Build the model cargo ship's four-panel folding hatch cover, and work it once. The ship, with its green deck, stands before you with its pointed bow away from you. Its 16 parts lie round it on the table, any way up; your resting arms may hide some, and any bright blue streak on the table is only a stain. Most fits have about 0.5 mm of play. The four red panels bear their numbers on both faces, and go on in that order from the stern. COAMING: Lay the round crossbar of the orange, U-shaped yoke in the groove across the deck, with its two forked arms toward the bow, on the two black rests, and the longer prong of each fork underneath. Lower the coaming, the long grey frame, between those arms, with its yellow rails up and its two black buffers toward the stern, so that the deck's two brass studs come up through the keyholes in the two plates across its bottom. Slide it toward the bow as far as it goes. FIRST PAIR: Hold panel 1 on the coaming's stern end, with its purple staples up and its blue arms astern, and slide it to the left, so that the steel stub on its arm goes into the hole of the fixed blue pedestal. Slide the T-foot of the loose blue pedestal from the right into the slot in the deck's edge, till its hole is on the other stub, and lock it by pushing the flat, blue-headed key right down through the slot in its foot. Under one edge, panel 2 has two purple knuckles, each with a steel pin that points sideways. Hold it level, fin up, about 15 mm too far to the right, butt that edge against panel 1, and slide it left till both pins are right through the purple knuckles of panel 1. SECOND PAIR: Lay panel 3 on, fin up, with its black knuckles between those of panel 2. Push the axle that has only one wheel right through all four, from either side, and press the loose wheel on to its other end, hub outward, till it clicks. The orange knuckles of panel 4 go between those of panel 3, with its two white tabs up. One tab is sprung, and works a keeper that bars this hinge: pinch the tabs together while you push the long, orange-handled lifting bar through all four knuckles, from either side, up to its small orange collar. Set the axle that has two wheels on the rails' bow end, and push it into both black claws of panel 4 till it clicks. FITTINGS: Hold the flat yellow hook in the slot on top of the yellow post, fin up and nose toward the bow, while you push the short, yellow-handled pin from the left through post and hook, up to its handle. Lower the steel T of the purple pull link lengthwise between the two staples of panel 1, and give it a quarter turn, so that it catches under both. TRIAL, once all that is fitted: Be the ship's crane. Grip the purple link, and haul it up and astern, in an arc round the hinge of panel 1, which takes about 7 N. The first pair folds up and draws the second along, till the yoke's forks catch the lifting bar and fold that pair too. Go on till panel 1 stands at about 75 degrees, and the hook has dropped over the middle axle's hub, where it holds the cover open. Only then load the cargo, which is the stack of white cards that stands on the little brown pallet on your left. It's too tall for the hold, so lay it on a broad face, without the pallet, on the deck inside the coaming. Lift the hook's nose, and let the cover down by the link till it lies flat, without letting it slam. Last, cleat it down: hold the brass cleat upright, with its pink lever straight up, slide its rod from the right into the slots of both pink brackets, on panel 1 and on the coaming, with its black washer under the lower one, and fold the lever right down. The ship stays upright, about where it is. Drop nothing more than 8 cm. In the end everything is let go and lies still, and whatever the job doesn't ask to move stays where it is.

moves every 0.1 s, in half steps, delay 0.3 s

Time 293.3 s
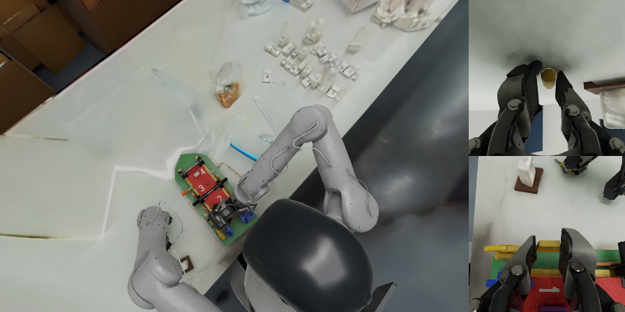C573 R475764259432551447438500578024e559673332 L425797231493589454600504491013e450676223

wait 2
L501482499
L501464499
L499446501500496500490
L500440503
L519440506501472501490
L537442507501450501490
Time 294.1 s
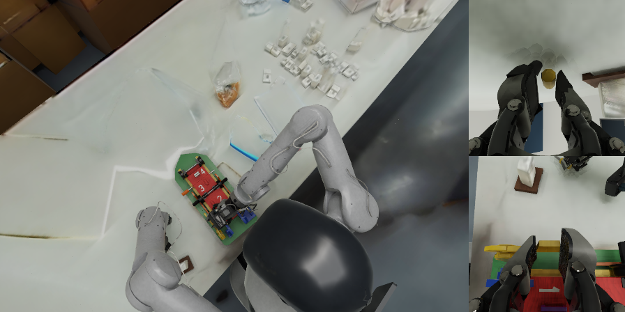C573 R475764259432551447438500578024e559673332 L425793230493589454600503492013e450672221

L544452505500440500490
L548460506501434499490
L550466508501432499490
L548470506501432499490
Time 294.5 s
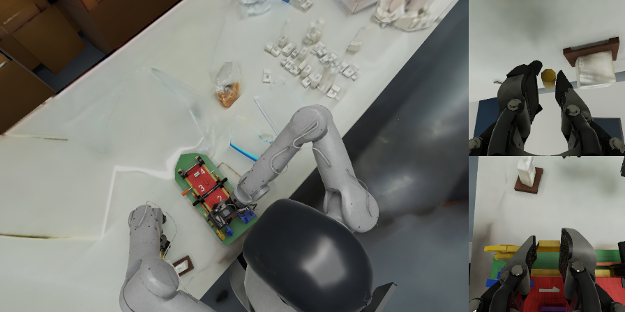C573 R475764259432551447438500578024e559673332 L430781231504588454598504517013e450665218

L550474508501432499490
L551476506501432499490
L550478508501432499490
L550480505501432499490
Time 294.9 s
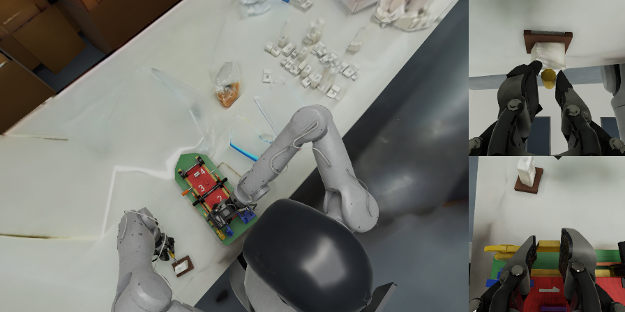C573 R475764259432551447438500578024e559673332 L439775234526589462578504563013e448660211

L550482505501432499490
L550484505501432499490e496470434
L550486505501432499490e497472429
L551488503501432499490
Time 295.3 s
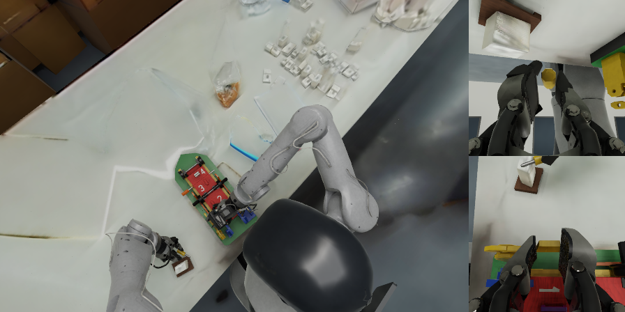C573 R475764259432551447438500578024e559673332 L448772236541589480537504593013e445655200

L553490505501432499490
L553492505500432497490
L551498503500434497490
L548502504501436499490
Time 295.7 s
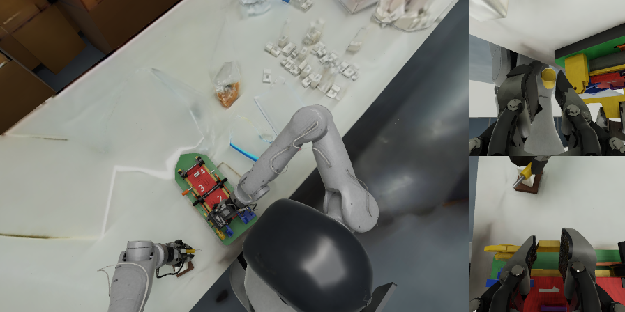C573 R475764259432551447438500578024e559673332 L456770237546589503487504599013e445650186

L549510509501452499490
L552518515500464497490
L540520518499482499490
L535518515
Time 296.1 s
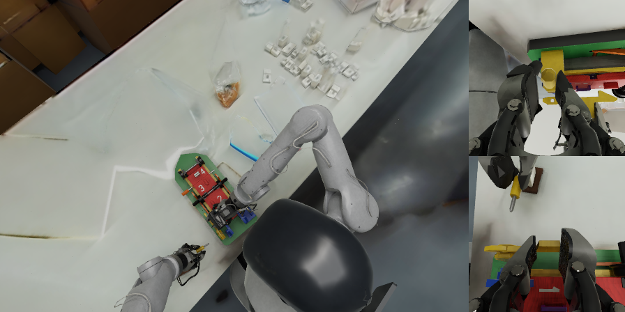C573 R475764259432551447438500578024e559673332 L465771238540589524443503582013e446648175

L516508512
L507502504
hold
hold
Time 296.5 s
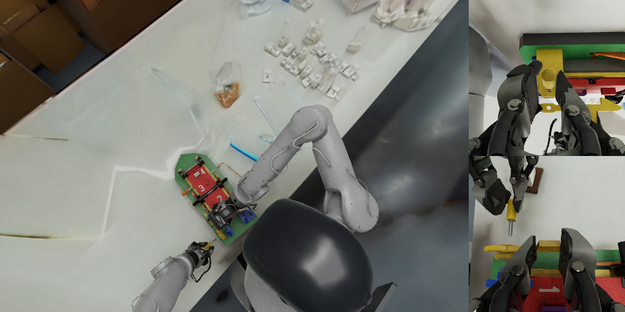C573 R475764259432551447438500578024e559673332 L472774240537589528434504575013e445649177

R500502500
R500506500
R500510500
R500512500
R500510500
R500508500
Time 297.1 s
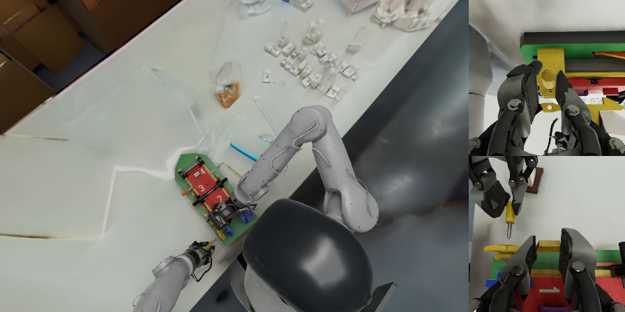C573 R475765259433551446438500578024e559673332 L472774241537588528434504575013e444650178

R499508501
R499508501
R499510501
R500512500
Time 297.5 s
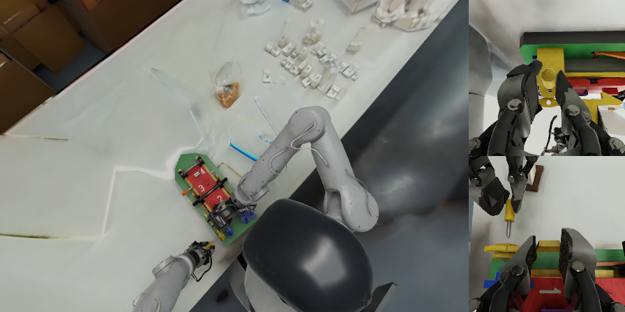C573 R475766259433551446438500578024e558675331 L472774241537588528434504575013e444650178

R500512500
R500512500
R499512501
R499512501
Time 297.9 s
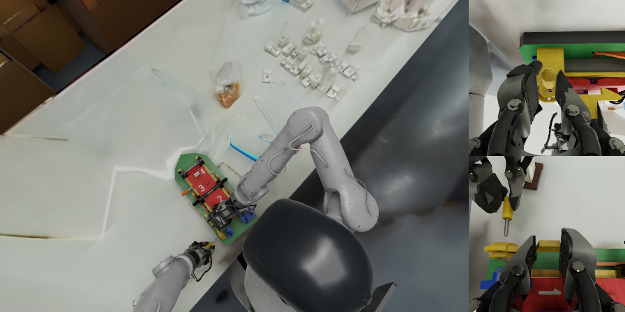C573 R475768259433551446438500578024e557676331 L472774241537588528434504575013e444650178

R500506500
hold
hold
hold
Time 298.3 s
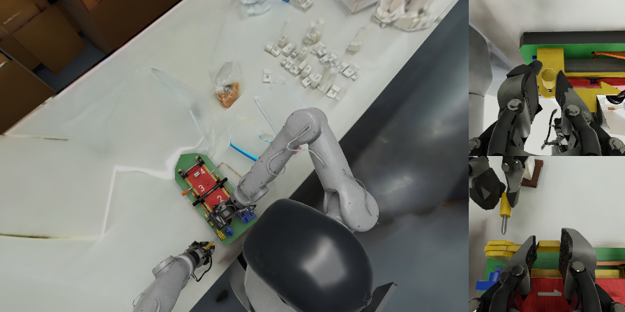C573 R475770259433551446438500578024e556677331 L472774241537588528434504575013e444650178

L503500503
L506498505501502499490
L509498505501504499490
L509498505
L507500504
L506500503
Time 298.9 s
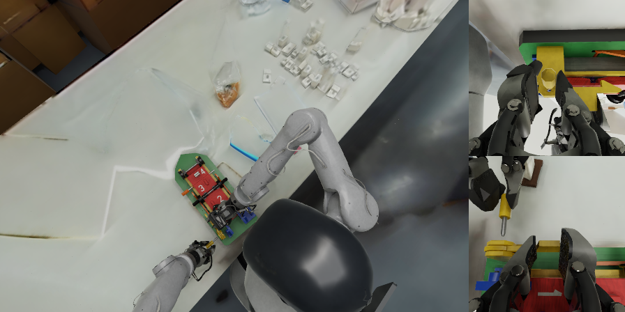C573 R475770259432551447438500578024e556677331 L473774242538588528434504575013e444650178

L506500503
L506500503
L506500503
L504500501
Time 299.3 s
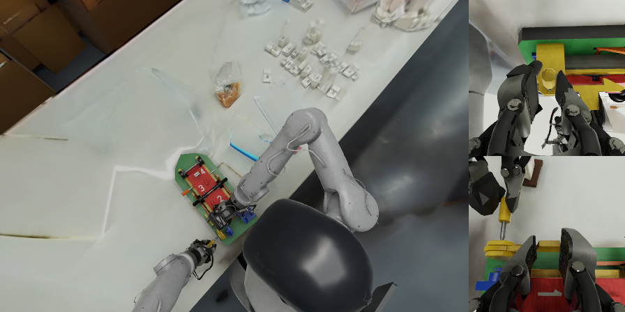C573 R475770259432551447438500578024e556677331 L474774243538588528435504576013e444650179

L504500501
L506500503
L509500505
L510500507
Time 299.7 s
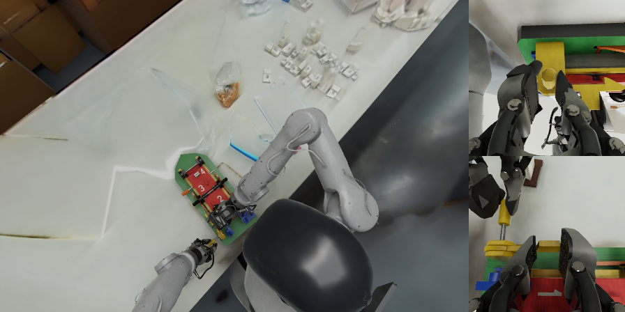C573 R475770259432551447438500578024e556677331 L474774243538588528435504576013e444650180

L509500505
L509500505
L509500508
L509500508
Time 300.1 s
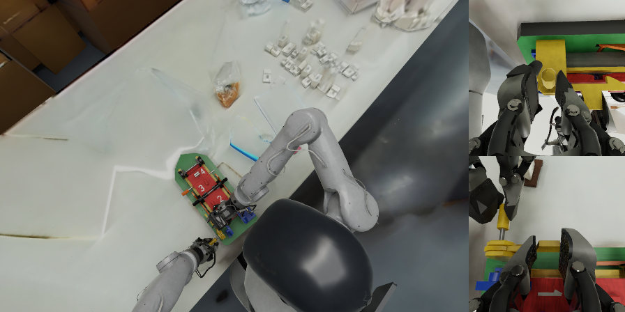C573 R475770259432551447438500578024e556677331 L476774244538588528435504576013e444650181

L507500507e496510496
L510500507e494510495
L509500505
L506500505
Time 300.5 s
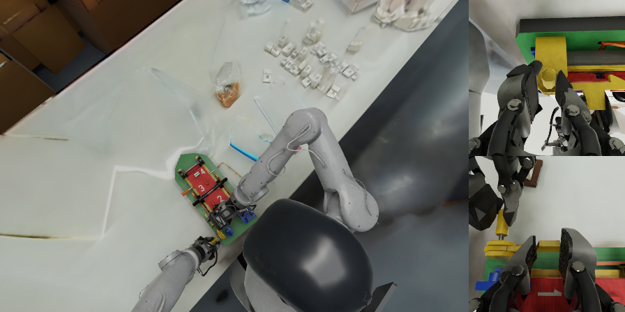C573 R475770259432551447438500578024e556677331 L477774245538588528435504576013e444650182

L504500504
L504500504
L504500504
L500500500
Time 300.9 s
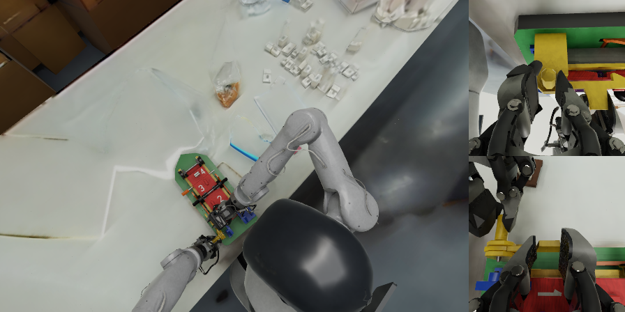C573 R475770259432551447438500578024e556677331 L479774246538588528435504576013e443651182

hold
hold
hold
hold
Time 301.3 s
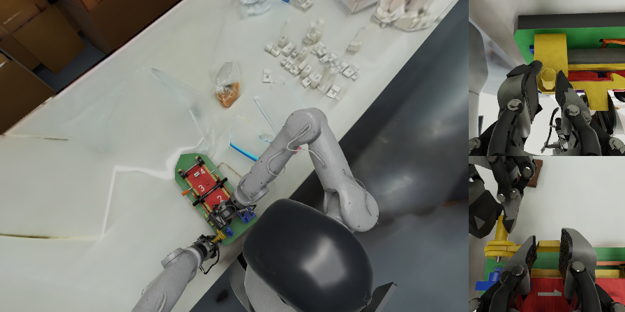C573 R475770259432551447438500578024e556677331 L479774247538588528435504576013e443651183

R500500500500500500514 L500500500500500500514
R500500500500500500512 L500500500500500500511
R500500500500500500508 L500500500500500500509
hold
R509494508 L494488495
R519486518 L488476492
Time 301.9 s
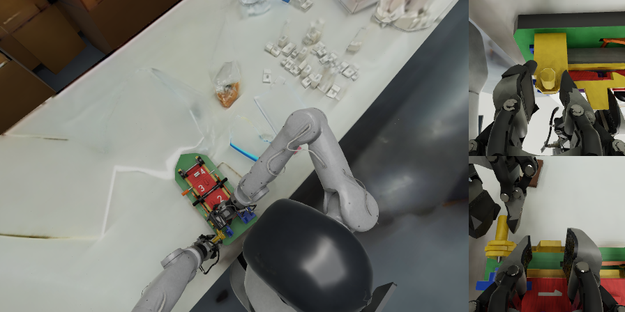C573 R475770259433551447438500578035e556677331 L479774247538588528435504576023e444651182

R527478527 L483464489e509484451
R530474533 L480458487e513484444
R525478529 L483464489
R518484525 L485474492
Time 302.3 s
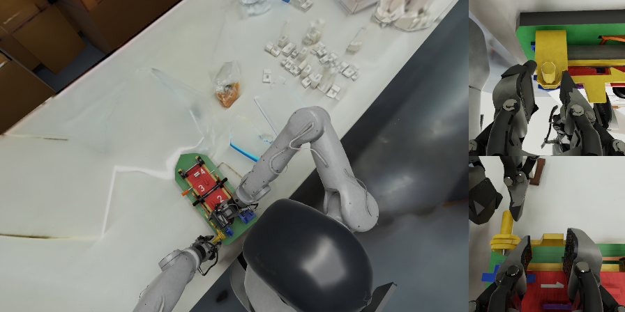C573 R478769260433551446437500578035e559676332 L478771245539588528435504576023e444649179

R509490514 L491488495
R500496508 L496496499
R497498503
hold
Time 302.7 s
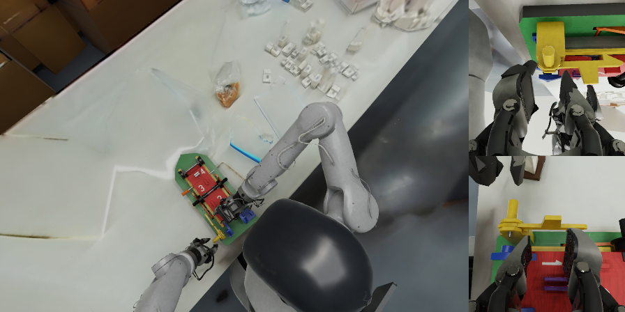C573 R482765265433551446438500578035e565672334 L475765243538588528435504576023e447647171

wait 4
L485504484499508501531
L470508470499516501531
L443514456500526500520
L427518441501536499500
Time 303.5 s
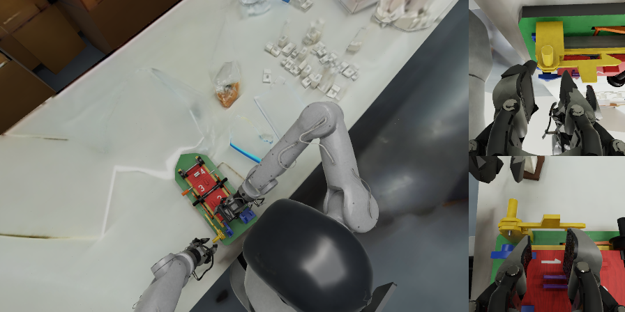C573 R482765265433551446438500578035e566671334 L474765243539588527437504577028e447647170

L419522437500536500500
L422522437500534500500
L422522434500536500500
L420524430500538500500e490508523
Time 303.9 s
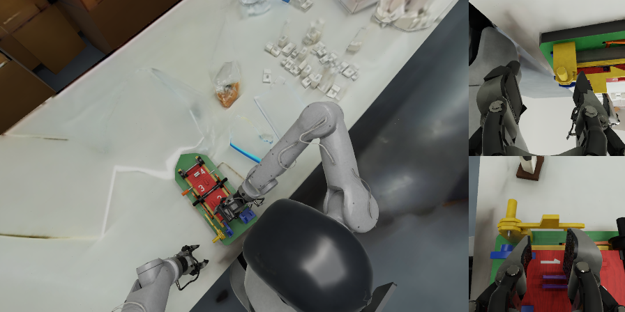C573 R482765265433551446438500578035e566671334 L464767232544588517456504590053e445651166

L413526423500542500500e489506539
L405528411496548502500
L403528411496548502500
L403528411497548500500
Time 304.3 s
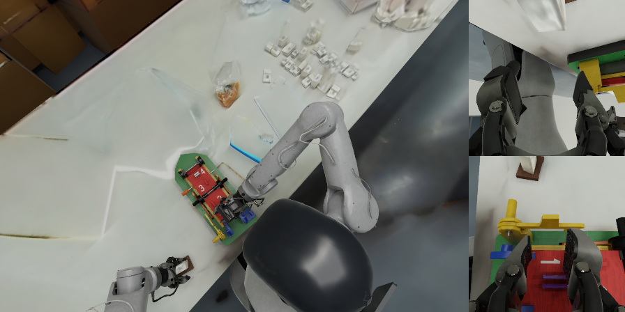C573 R482765265433551446438500578035e566671334 L449771219547588505484503599053e443655166

L402530408497550500500
L402530408496550502500
L404528409497548503500
L405528411499548501500
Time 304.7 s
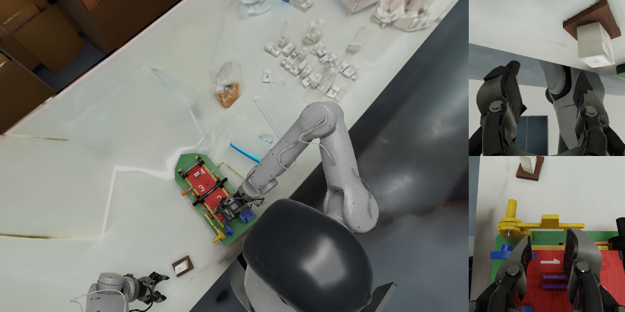C573 R482765265433551446438500578035e566671334 L431776202546588488522503598053e439660173

L408526411497546500500
L411526416497546500500
L425522431497540500500
L437520442496532502500
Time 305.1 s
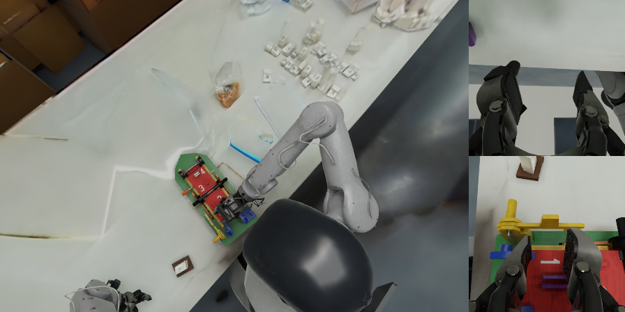C573 R482765265433551446438500578035e566671334 L412782184537589472556503583053e436668178

L456514459499522501500
L470510473500514500500
L487504485500506500500e499508513
L497502494e501502511
